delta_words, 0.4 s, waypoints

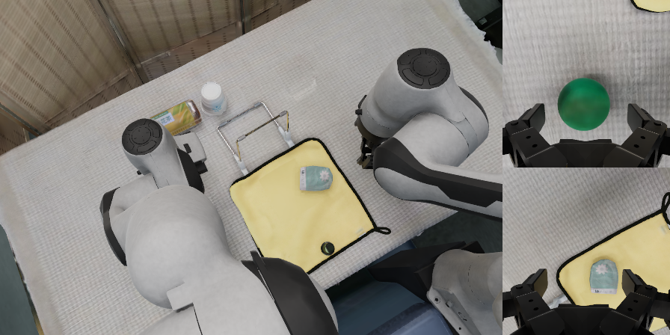R 240 829 277, 0 100 0, -1 0 -100, 78. L -179 958 219, 0 100 0, 42 0 -91, 85. Camera 1018, 0 97 26, 100 0 0

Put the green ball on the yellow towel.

R right 0 tipaway 0 close 1 L left 2 down 28 away 3
